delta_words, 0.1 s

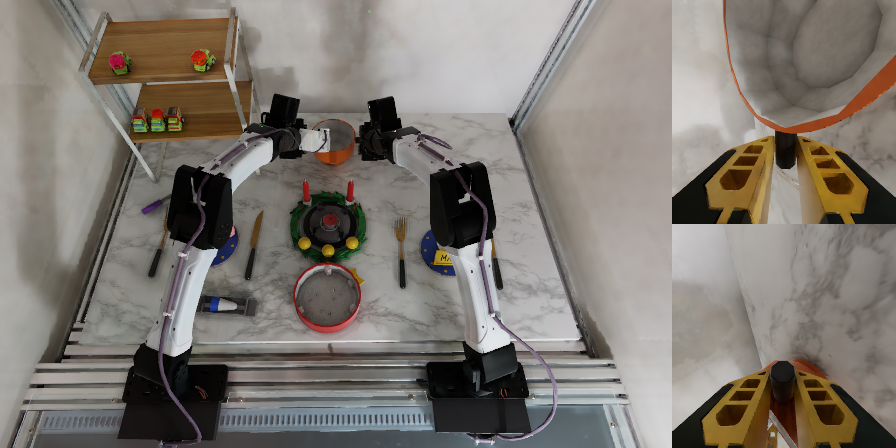R 85 784 724, -24 70 67, -1 69 -73, 18. L -86 783 727, 24 71 67, -1 69 -73, 18. Camera 850, 1 86 50, 100 -1 0

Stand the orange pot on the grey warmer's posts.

R right 3 up 51 near 34 tipaway 1 cw 1 close 18 L right 2 up 59 near 32 tipaway 2 close 18
